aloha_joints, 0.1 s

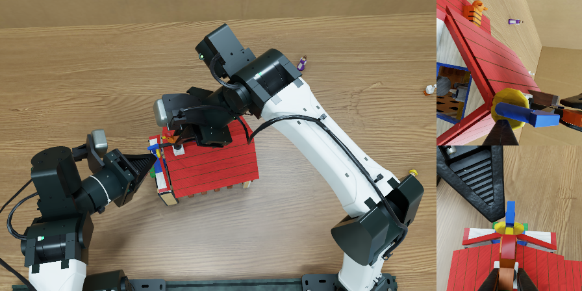R joints 38 111 114 -72 -40 -60, 279 97 272, -18 68 -71, 97 25 0, 12. L joints 7 48 41 -34 47 -56, 249 157 239, 61 -66 -44, 26 -36 90, 0. Camera 34 36 906, 34 -1 -94, -3 -100 0
[0.128, 0.832, 0.708, -0.586, 0.821, -0.971, 0.00, 0.660, 1.935, 1.996, -1.258, -0.705, -1.044, 0.13]

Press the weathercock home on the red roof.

[0.178, 0.814, 0.730, -0.643, 0.847, -0.933, 0.00, 0.660, 1.935, 1.996, -1.258, -0.705, -1.044, 0.13]
